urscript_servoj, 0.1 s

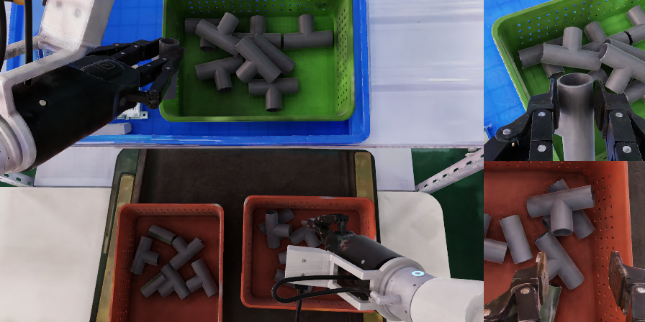R joints 95 -62 -90 72 -98 -49 43, 513 -50 187, 28 37 -88, 95 -1 30, 41. L joints -112 54 71 -62 98 53 -92, 714 154 459, 71 -36 -61, -42 -91 5, 23. Camera 455 18 896, 26 8 -96, 6 -100 -6
servoj([1.6660, -1.0820, -1.5635, 1.2580, -1.7169, -0.8496, 0.7495]) # right
rq_move(145) # right
servoj([-1.9548, 0.9440, 1.2392, -1.0823, 1.7112, 0.9260, -1.6002]) # left
rq_move(192) # left

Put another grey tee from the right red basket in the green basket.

servoj([1.6414, -1.1045, -1.5647, 1.2039, -1.6998, -0.8364, 0.6863]) # right
rq_move(143) # right
servoj([-1.9103, 0.9728, 1.1819, -1.0358, 1.7421, 0.8991, -1.5534]) # left
rq_move(255) # left
